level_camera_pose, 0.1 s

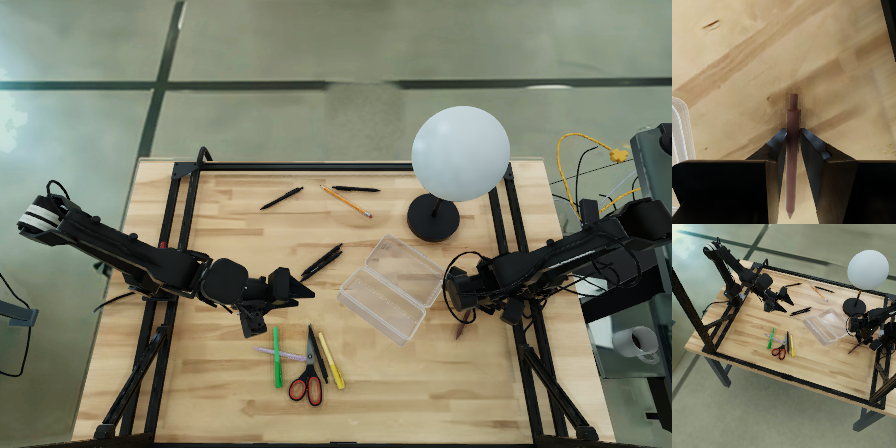R 345 1007 247, 0 100 0, 86 0 -51, 11. L -76 808 209, 88 47 0, 47 -88 -1, 79. Camera 1024, 0 91 42, 100 0 0
R586752312500600500586500449011 L481702302588547500547412499079

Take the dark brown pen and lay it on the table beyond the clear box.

R586753312500600500586500449000 L481702302588547500547412499080
